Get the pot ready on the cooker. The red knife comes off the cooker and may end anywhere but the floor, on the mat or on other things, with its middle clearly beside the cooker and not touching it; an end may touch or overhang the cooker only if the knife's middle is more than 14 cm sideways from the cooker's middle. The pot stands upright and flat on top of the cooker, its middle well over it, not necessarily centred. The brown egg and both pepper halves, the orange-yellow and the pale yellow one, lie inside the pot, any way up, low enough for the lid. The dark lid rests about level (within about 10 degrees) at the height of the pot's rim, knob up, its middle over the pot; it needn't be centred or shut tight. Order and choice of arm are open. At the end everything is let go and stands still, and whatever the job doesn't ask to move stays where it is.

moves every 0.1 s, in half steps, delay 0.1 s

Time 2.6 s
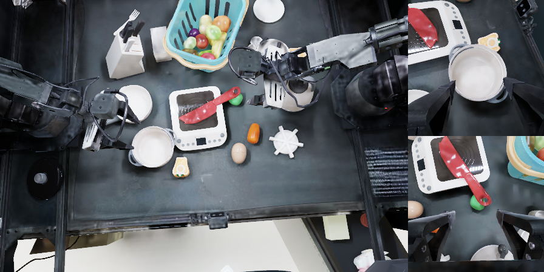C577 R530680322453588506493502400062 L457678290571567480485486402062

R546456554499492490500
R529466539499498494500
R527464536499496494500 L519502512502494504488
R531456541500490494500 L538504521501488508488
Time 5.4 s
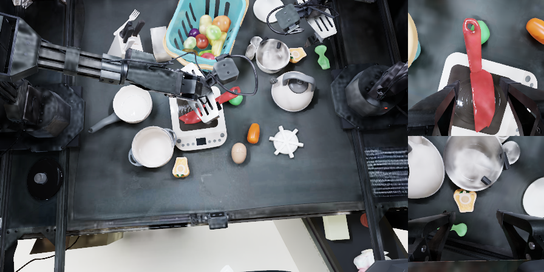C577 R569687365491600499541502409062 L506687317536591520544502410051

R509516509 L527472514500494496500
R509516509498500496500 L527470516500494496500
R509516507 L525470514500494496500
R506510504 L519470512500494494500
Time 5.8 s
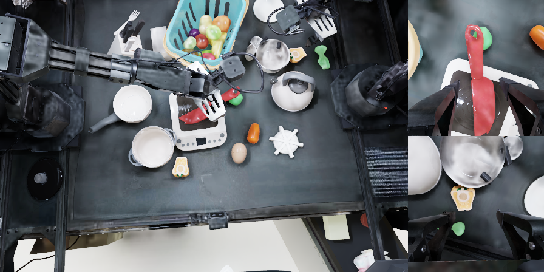C577 R570689366493600498542501409062 L509687319533592521546503411051

R504506502 L517468509501496492500
R502504502 L513468509501498492500
L511468507501498492500
L513466507501500492500
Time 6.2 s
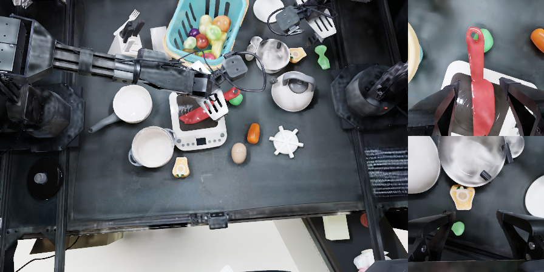C577 R570690366494600498542501409062 L510688319533592521547504412051

L513466507501500492500
L509470507501498492500
L506476504500500494500
L506480502
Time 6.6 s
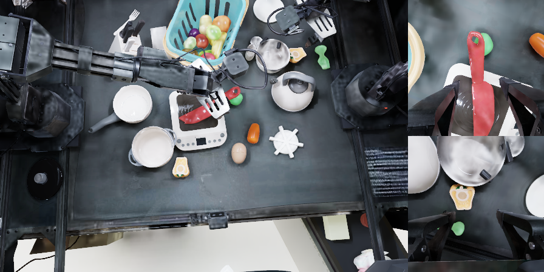C577 R571690367494600498542501409062 L511685320534591522548503412051

L504490502
L502496500
hold
hold
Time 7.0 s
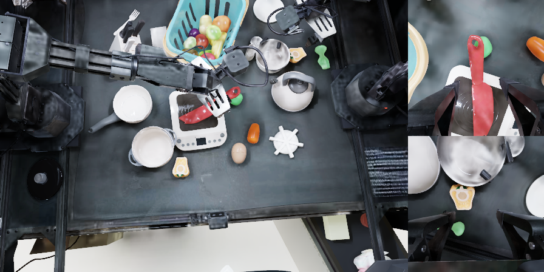C577 R571690366494600498542501409062 L511684320536591522548502412051

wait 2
L504522502
L510542505
R506514480500496500500 L511568509
R511530461500494500500 L507582511
R507522464502494500500 L499568508
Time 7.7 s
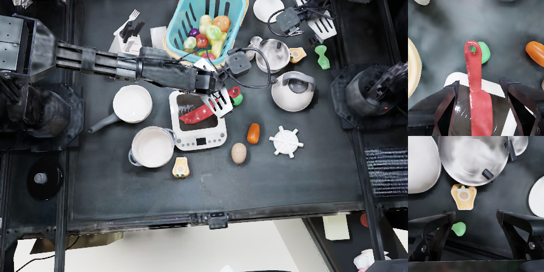C577 R572692365494600497542500409062 L515688321538590522547501412051

R500528478 L494556505500498506500
R499534490 L490550503500498506500
R499538494 L488550503500498506500
R499530494 L488542503500498506500
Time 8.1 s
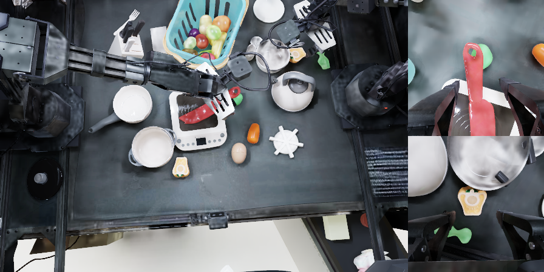C577 R572697362494600498544501410062 L516693321539590522548501412051

R499524494 L486536503500498506500
R499522494 L486532503501500508500
R498520496 L484530503501500508500
R499520494 L486528501500498506500
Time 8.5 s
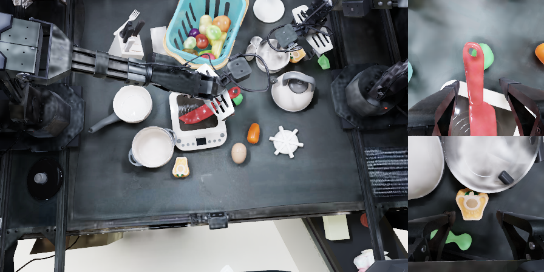C577 R573701362494600498544501410062 L516695321539590522548501412051

R499520494 L488526501500498506500
R499518494 L486528501500500506500
R497514494 L488522501
R497510494 L492512501
